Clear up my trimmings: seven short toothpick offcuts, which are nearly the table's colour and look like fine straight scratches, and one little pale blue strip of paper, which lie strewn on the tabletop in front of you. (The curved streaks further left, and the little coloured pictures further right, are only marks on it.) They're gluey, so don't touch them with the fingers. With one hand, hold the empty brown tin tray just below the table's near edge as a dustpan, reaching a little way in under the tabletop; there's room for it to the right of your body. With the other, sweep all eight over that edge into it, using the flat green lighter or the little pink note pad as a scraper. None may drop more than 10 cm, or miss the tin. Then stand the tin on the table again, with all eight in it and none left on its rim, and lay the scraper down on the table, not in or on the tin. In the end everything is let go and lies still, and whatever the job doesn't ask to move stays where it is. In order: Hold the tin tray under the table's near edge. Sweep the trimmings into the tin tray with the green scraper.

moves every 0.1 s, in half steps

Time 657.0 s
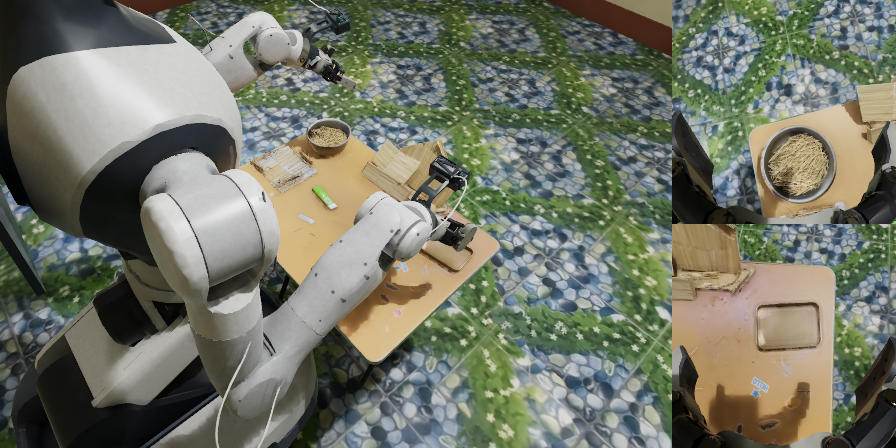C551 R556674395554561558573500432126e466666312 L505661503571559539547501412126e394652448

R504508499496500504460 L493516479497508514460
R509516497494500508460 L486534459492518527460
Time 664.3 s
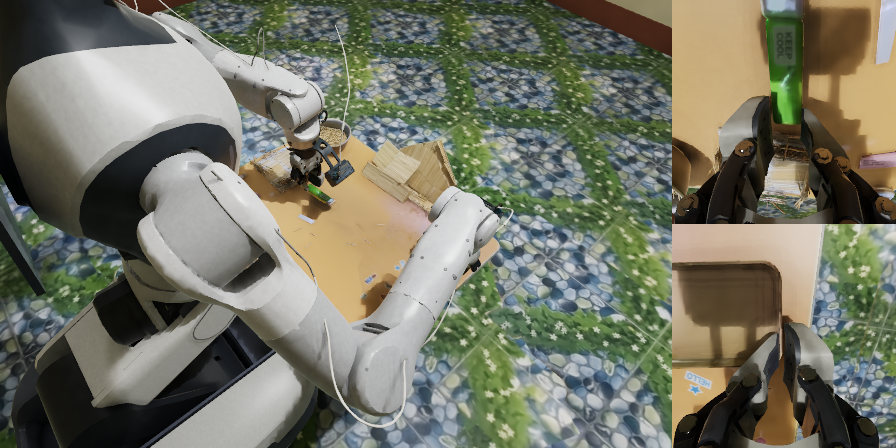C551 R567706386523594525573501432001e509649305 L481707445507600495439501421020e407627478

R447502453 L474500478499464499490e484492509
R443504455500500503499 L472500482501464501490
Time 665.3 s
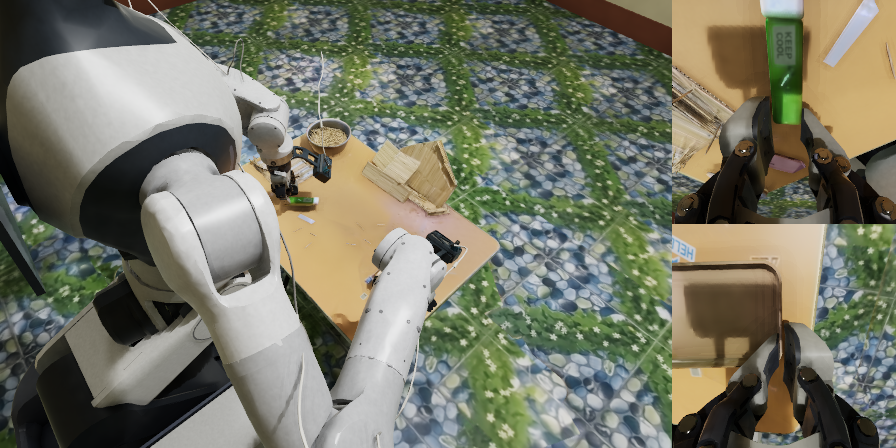C551 R541706363522594526572502431001e499635274 L468708435507600501504501400020e399629477

R464502471 L485498487500480500490e497492506
R470502474500500503499 L486500488500482500490e501490507
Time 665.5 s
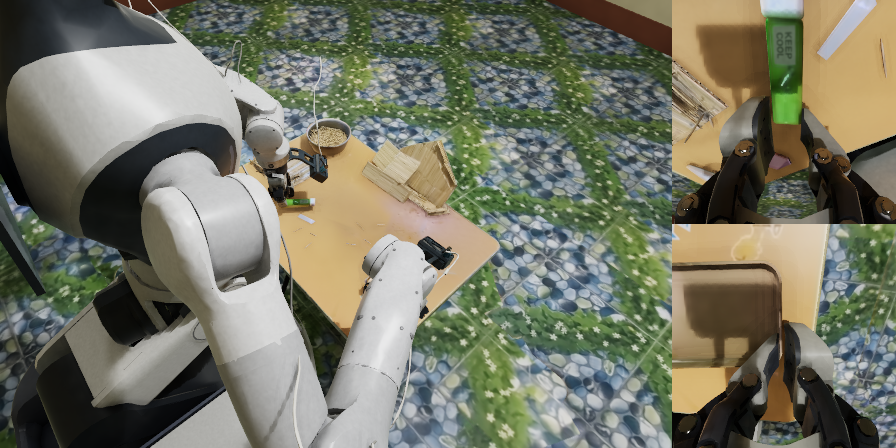C551 R538706360522594526572502431001e497631271 L466708433507600502511501401020e399630477

R468498472 L485498493501478499490
R465500469 L482500487500478500490
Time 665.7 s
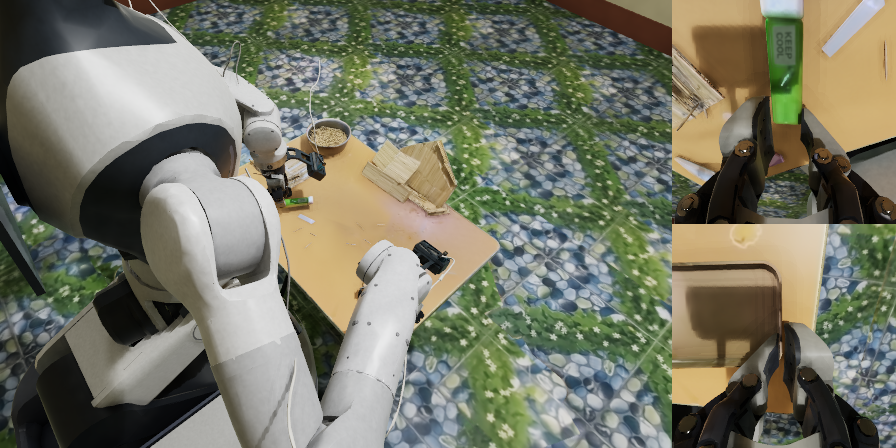C551 R535706358522594526572503431001e496629268 L464708433507600503520501402020e398629477

R478502482 L489500491499488501490
R483502485 L493498493499490499490
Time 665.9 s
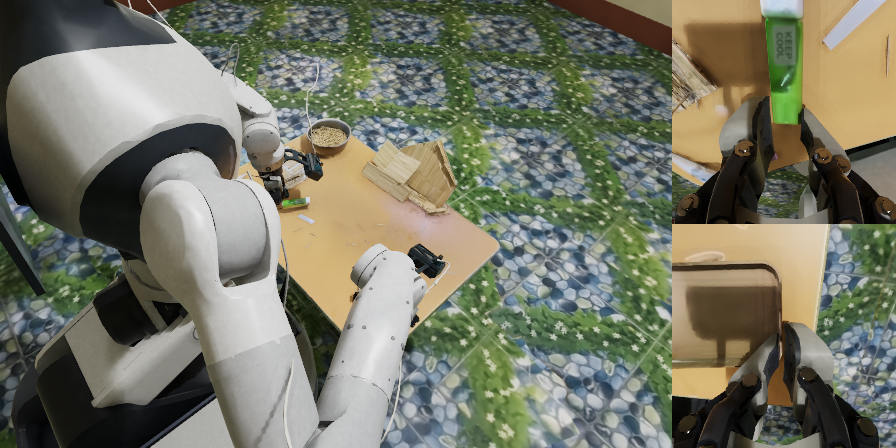C551 R533706356521594526572503431001e494627267 L463709432507600503524501403020e397630477

R483500485 L493496493499488499490
R482500484 L490498493500488500490
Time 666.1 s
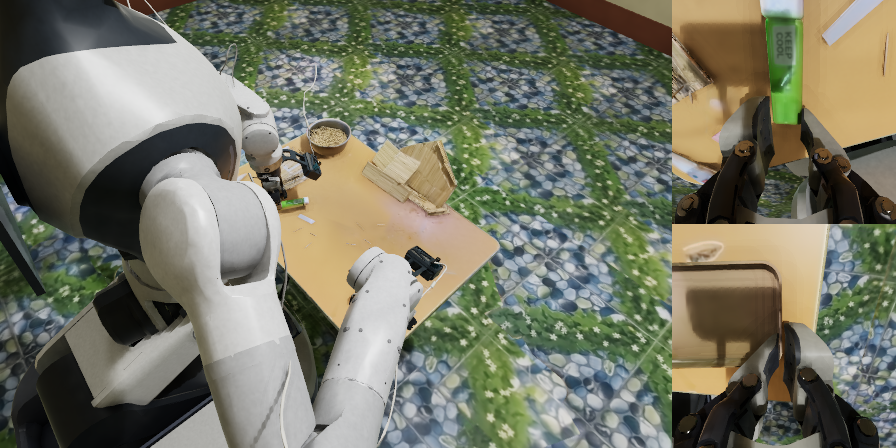C551 R532706355521594526572503431001e493626266 L463709431507600503527501404020e397631477

R485500487 L496498496500490500490
R486500488 L496498496500492500490
